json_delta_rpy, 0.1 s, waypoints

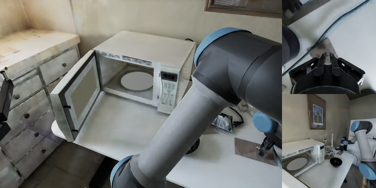R 529 -348 36, 0 0 -100, -87 50 0, 16. Camera -129 -6 728, 75 28 -60, 35 -94 1

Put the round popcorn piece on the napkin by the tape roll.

{"arm": {"position": {"x": -1.4, "y": -1.2, "z": -4.4}, "rotation": {"roll": 0.3, "pitch": 0.3, "yaw": -0.3}}}
